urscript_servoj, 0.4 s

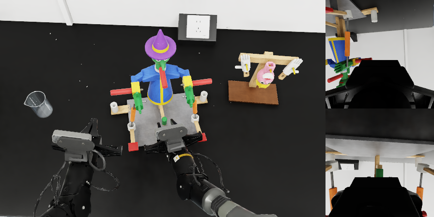R joints 36 123 -68 37 -32 -25, 494 -33 76, 91 20 -37, -23 97 -2, 34. L joints -27 99 -47 -38 -38 30, 451 156 182, 98 -9 -20, 10 99 8, 0. Camera 135 -4 824, 49 -2 -87, -3 -100 1
servoj([0.6332, 2.1482, -1.1862, 0.6402, -0.5522, -0.4332]) # right
rq_move(155) # right
servoj([-0.4783, 1.7316, -0.8290, -0.6564, -0.6653, 0.5278]) # left
rq_move(255) # left

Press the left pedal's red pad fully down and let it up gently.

servoj([0.5897, 1.9991, -1.0385, 0.6146, -0.5570, -0.4045]) # right
rq_move(255) # right
servoj([-0.6476, 1.8268, -0.9277, -1.0978, -0.6744, 0.7939]) # left
